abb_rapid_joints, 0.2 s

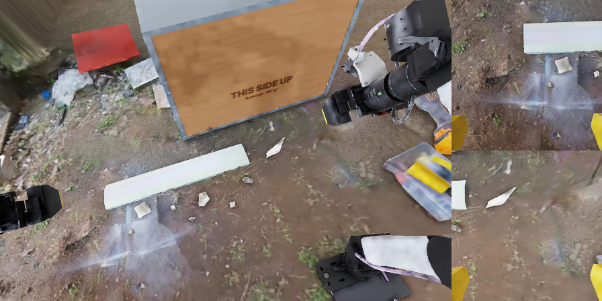R joints -13 77 98 -83 -6 -11, 276 -359 320, 49 -1 -87, -2 -100 0, 94. L joints 12 77 98 -84 5 10, 271 350 318, 46 1 -89, 0 -100 -1, 94. Camera 5 -17 708, 56 -9 -82, -29 -95 -9
T_ROB_R: MoveAbsJ [-13.1,76.6,97.8,-82.6,-5.9,-10.9], vmax, fine, tool0;
T_ROB_R: g_MoveTo 94.4;
T_ROB_L: MoveAbsJ [11.6,76.6,98.0,-84.2,5.1,10.1], vmax, fine, tool0;
T_ROB_L: g_MoveTo 94.4;

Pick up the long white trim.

T_ROB_L: MoveAbsJ [13.3,78.8,99.1,-84.5,7.5,11.5], vmax, fine, tool0;
T_ROB_L: g_MoveTo 89.4;
